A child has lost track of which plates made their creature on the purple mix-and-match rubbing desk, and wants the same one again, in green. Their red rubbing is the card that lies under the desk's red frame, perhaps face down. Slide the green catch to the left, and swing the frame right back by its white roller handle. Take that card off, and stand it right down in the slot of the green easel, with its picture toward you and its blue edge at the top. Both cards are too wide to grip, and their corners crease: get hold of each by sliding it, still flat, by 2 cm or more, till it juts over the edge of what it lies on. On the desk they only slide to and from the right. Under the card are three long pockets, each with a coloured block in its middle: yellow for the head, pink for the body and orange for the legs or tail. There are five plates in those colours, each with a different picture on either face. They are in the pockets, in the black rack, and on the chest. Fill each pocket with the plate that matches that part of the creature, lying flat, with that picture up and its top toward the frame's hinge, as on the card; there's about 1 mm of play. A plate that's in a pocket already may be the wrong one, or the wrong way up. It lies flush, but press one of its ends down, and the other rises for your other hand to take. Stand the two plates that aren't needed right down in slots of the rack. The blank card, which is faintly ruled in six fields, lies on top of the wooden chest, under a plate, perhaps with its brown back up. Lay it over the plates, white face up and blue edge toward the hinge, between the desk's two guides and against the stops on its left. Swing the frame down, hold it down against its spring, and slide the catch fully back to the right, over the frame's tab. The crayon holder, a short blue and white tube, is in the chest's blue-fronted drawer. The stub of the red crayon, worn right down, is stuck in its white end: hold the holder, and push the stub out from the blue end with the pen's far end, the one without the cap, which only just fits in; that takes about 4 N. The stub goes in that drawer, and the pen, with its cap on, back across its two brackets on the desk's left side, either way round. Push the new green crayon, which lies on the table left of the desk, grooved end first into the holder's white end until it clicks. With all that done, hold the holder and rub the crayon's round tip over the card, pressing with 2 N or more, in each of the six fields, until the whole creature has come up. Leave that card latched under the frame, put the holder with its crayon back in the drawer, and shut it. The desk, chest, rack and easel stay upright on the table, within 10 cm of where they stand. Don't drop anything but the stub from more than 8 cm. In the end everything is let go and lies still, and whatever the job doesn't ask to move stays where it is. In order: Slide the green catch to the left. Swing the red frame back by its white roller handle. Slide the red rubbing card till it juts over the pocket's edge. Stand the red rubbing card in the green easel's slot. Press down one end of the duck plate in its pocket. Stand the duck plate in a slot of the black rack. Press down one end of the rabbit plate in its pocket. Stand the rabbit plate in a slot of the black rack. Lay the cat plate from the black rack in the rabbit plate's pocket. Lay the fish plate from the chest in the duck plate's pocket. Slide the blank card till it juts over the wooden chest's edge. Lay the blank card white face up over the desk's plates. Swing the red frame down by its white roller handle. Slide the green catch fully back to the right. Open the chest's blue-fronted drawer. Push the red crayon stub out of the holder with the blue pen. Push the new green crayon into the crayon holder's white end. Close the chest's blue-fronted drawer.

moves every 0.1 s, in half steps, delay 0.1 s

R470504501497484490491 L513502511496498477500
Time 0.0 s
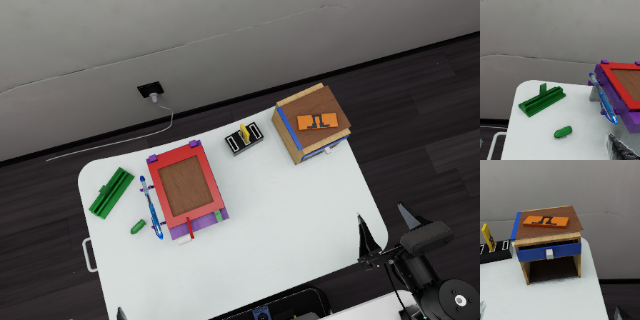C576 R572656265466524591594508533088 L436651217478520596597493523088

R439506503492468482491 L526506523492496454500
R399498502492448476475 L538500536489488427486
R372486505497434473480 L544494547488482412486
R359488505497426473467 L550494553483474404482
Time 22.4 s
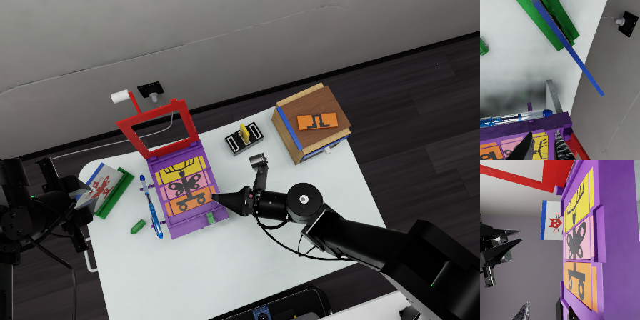C576 R487664271402513516514599506026 L431654271516592535472470591015

L562492494528604556495
L562502495528604557495
L563508498527604559500
L566518499529604560500
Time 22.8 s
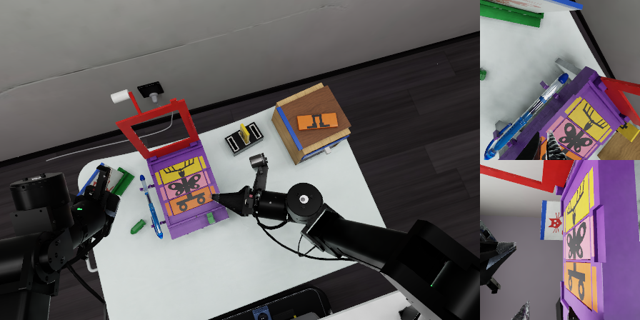C576 R487664271402513516514599506026 L443654269512590541544458580005

L567524498529602560500
L566532499530600563496
L566538501532600563500
L559542503529588558500
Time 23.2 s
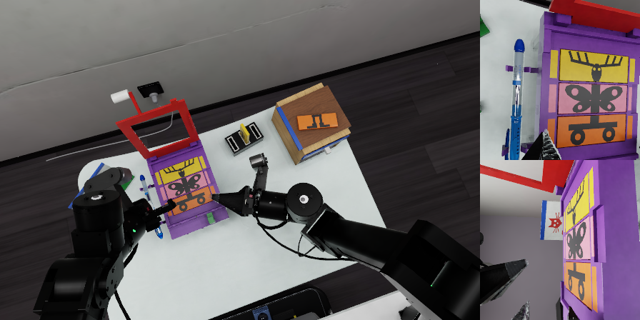C576 R487664271402513516514599506026 L458660267511587548593474527000

L551542506528576551500
L527540508520544533500
L507542511511520515500
L495536509506504507500
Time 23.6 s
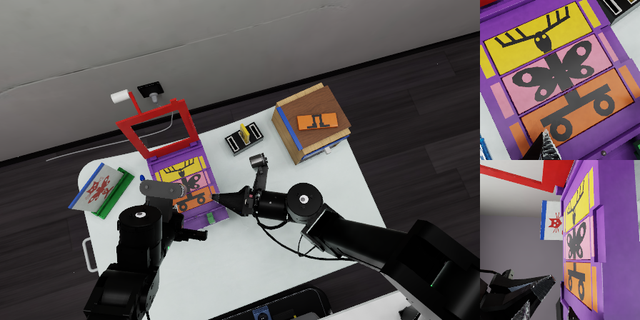C576 R487664271402513516514599506026 L467669266511583554599497483000

L496528505
L496512505
L496506505
L495504502
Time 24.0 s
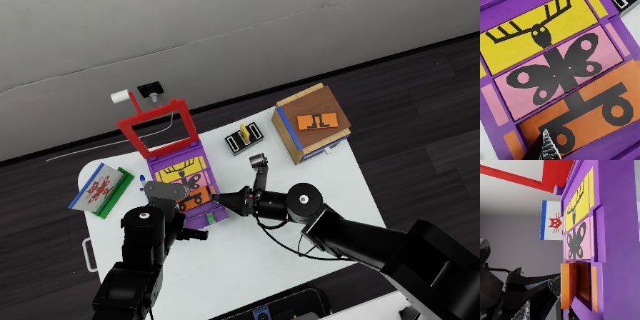C576 R487664271402513516514599506026 L466673267511582556598499482000

L496504500
L497504501
L497504501
L497502501
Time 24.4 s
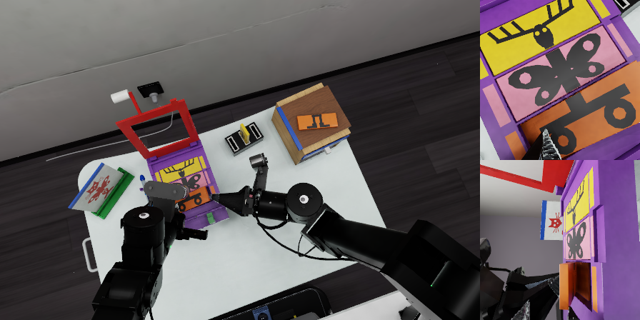C576 R487664271402513516514599506026 L466673267510582556598499483000

hold
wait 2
R490506503504502489500
R481510506509502476500
R472512507512502468500
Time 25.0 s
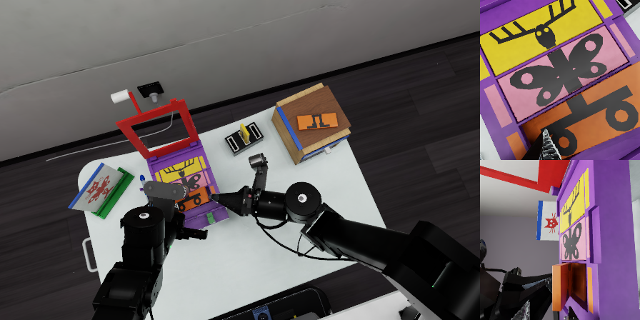C576 R486665271403517517519598507026 L466673267510582556599500483000

R467518507513500466500
R468522505507500475500
R471518504503500486500
R482512504501500496475
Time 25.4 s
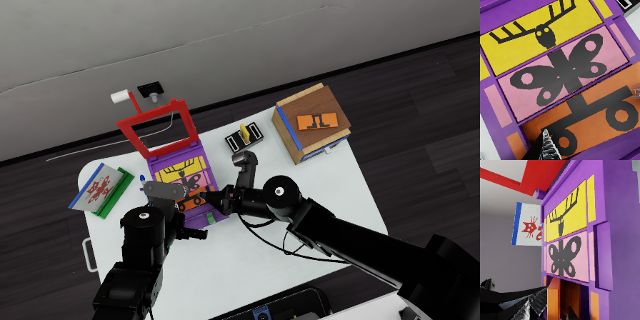C576 R481667273407531519534593513026 L466673267510582556599500483000

R494514500499500497475
R498510499499500497487 L488474487
R497502497500498500495 L477448476
R503484499500498500495 L478440473
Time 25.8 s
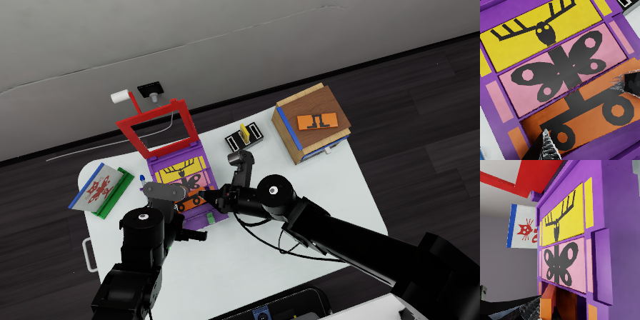C576 R479668273408533519536592513006 L465671266509582556599500483000

R507464498498498499495 L482448478
R520442503 L492470486
R528426506 L502484494
R551428528509500488495 L505494498
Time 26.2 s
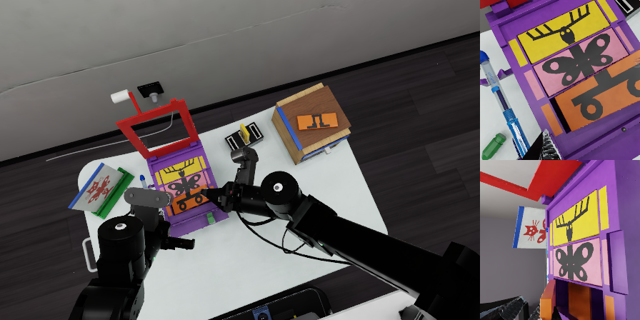C576 R482662274408534519537592513006 L460664263508583556599501484000

R573436551519506473495 L504494500
R589454576530508449495 L504492500
R591470588539508431495 L504492500
R573506583537500418495 L504494501
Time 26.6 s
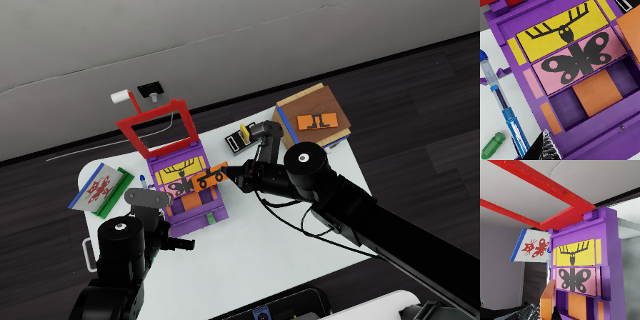C576 R495650286417548528554581523006 L461664262509583556599500484000

R554530574535496413495 L502496501
R521566559529486411495
R500586551526482407495
R479596545520480420495
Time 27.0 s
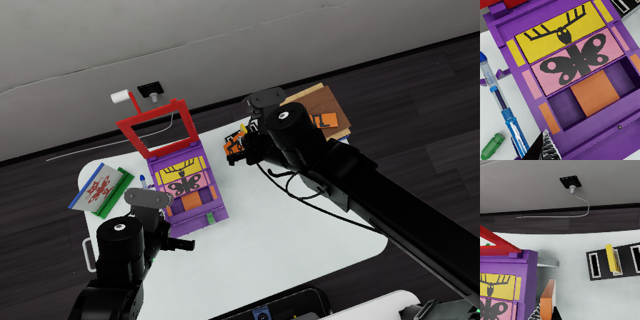C576 R502655301449576540584536540006 L461663262509582556599500483000

R472596545515482433495
R484572541508490462495
R496548535504498482495
R500514523
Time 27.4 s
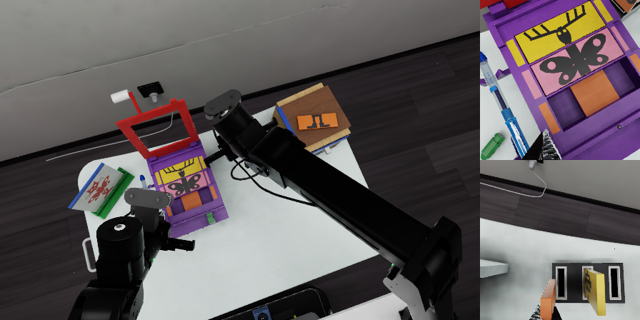C576 R497672308473587541586502551006 L461663262509582556599500483000

R501498515
R500494506
R500496504
hold
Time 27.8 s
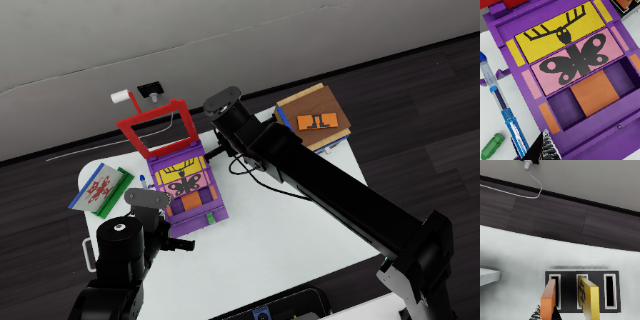C576 R497673310474587542586501550006 L461663262509582556599500483000

hold
R501508503
R501520503500498500495
R501530503
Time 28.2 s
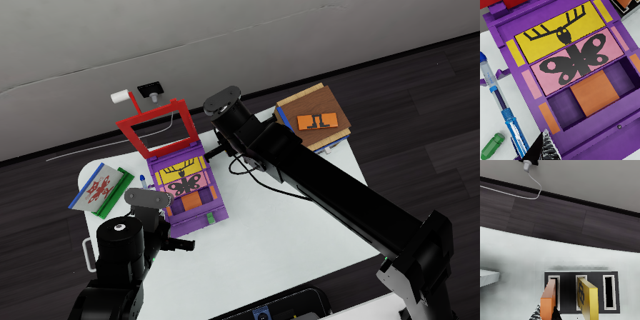C576 R497673310474587543586501550006 L461663262509582556599500483000

R502536501
R500534500
R498530499
R496518499
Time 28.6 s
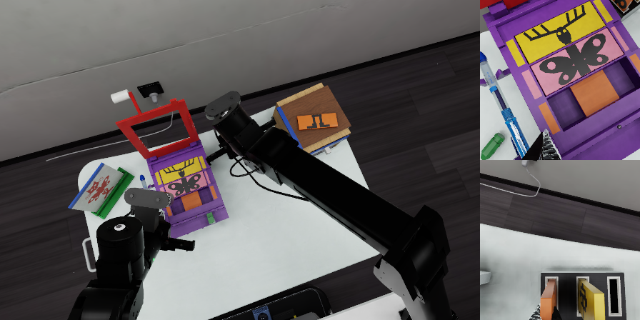C576 R498679310475587543586500551006 L461663262509582556599500483000

R496508499
R498502499499500502516
R498502499499500502516
R508478486500500500512
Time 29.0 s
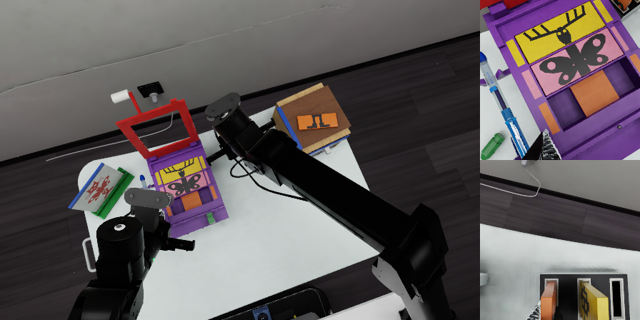C576 R497680311475587543586500551014 L461663262509582556599500483000

R515452471
R505434463495506519500 L498502529
R486430463491510541500 L495504558
R465444457481516568500 L491512586
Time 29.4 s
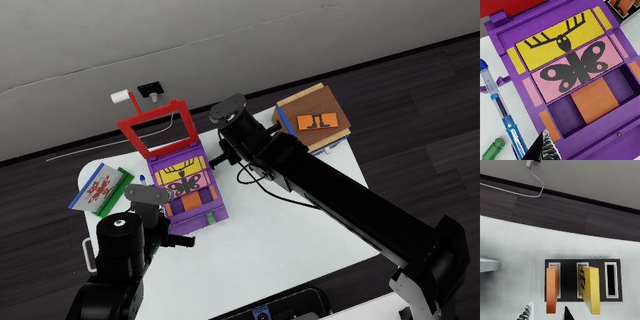C576 R499673306470586542586506550021 L461662266510582556599500483000

R451448454473520582500 L489516598
R444452455468518591505 L487526579
R440456456465512592505 L493534553
R442472455461502586500 L495542524
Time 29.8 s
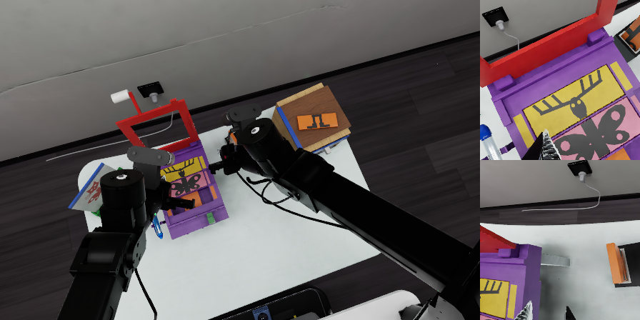C576 R491667297437570534577553534023 L460665282510582556599500483000

R444480455462496580500 L496542511
R457484467470494562500 L499534504
R469492475477494543500 L497530501
R483490487487496523500 L497520501
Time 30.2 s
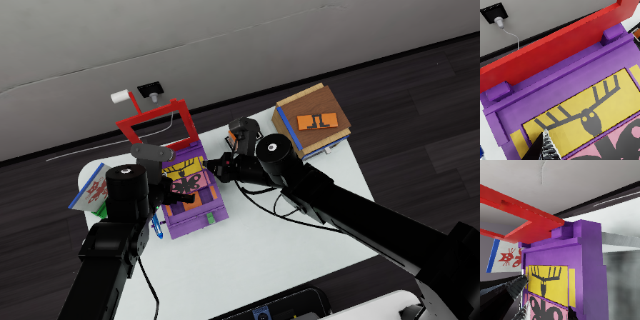C576 R483666289413543522547586518025 L459671284510582556599500483000

R491490495496498511500 L497512501
R496492499 L498510499
R498496499 L497510497
L497510497
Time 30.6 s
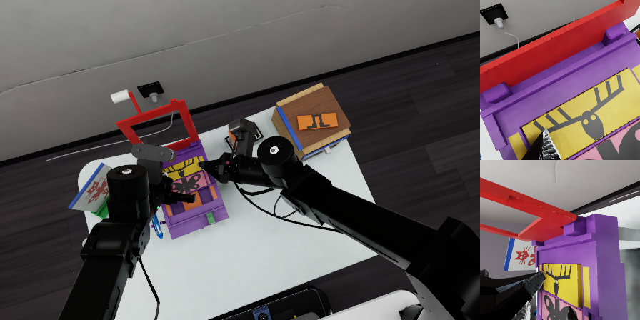C576 R481665289410538520541590515025 L459672285510582556599500483000

L499510497
L498508499
L498506499
hold
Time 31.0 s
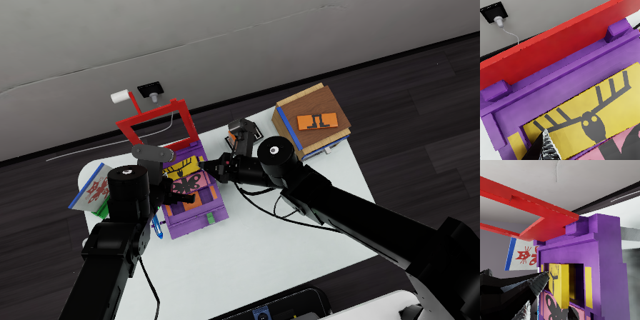C576 R481664288409537520540590515025 L459673285510582556599500483000

hold
hold
L500502500
L501504498
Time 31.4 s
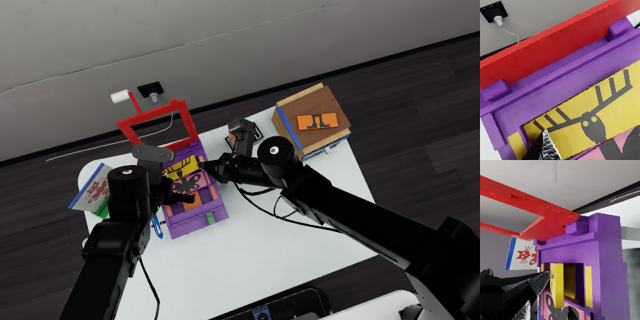C576 R481664288409537520540590515025 L459673285510582556599500483000

R480510503499500502500
R459520508498500506500
R453520510
R458510510
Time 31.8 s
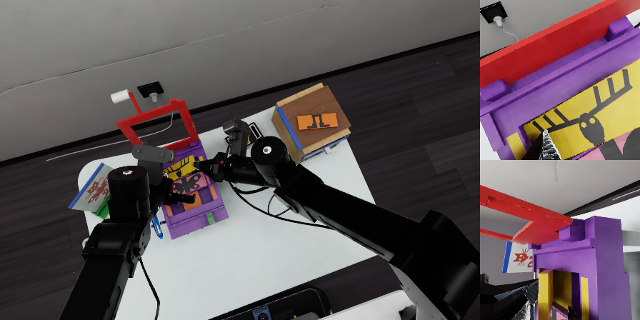C576 R477668289409536518539591514025 L459673285510582556599500483000

R477498511502502501475
R491496507502502501475
R499498504500502500488 L488474487
R499498504500502500495 L478448474
